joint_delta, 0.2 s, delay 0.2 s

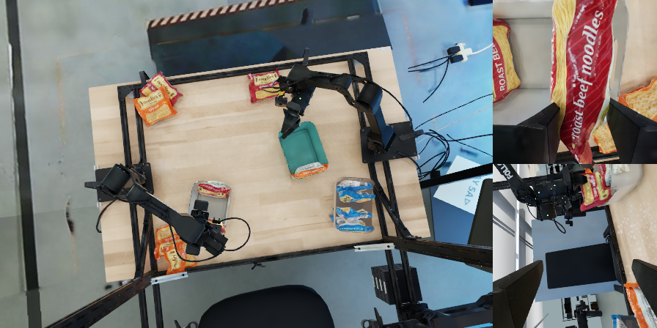R joints -38 120 79 -90 -85 -35, 63 -99 189, -82 57 -6, -2 -13 -99, 80. L joints -42 99 75 -69 0 -25, -202 239 114, 4 3 -100, -95 31 -3, 35. Camera -209 74 1448, 15 -2 -99, -15 -99 0

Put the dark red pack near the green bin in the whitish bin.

L496514465547502495465
